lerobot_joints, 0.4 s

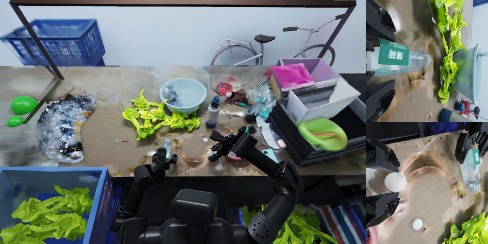R joints -81 -51 62 -110 -46 76 45, 496 -141 69, 18 44 -88, 93 -38 0, 45. L joints -19 24 -11 -128 77 67 61, 530 148 29, 83 -8 -55, -8 -100 2, 82. Camera -96 58 1105, 64 -2 -77, -2 -100 1
{"right_j1.pos": -81.1, "right_j2.pos": -50.8, "right_j3.pos": 62.4, "right_j4.pos": -110.4, "right_j5.pos": -46.0, "right_j6.pos": 75.7, "right_j7.pos": 45.4, "right_grip.pos": 55, "left_j1.pos": -19.3, "left_j2.pos": 24.0, "left_j3.pos": -10.8, "left_j4.pos": -128.3, "left_j5.pos": 77.4, "left_j6.pos": 66.6, "left_j7.pos": 60.9, "left_grip.pos": 100}

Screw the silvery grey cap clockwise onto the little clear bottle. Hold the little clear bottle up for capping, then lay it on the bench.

{"right_j1.pos": -81.1, "right_j2.pos": -50.8, "right_j3.pos": 62.4, "right_j4.pos": -110.4, "right_j5.pos": -46.0, "right_j6.pos": 75.7, "right_j7.pos": 45.4, "right_grip.pos": 0, "left_j1.pos": -18.1, "left_j2.pos": 24.6, "left_j3.pos": -11.9, "left_j4.pos": -128.0, "left_j5.pos": 74.6, "left_j6.pos": 64.9, "left_j7.pos": 58.4, "left_grip.pos": 100}
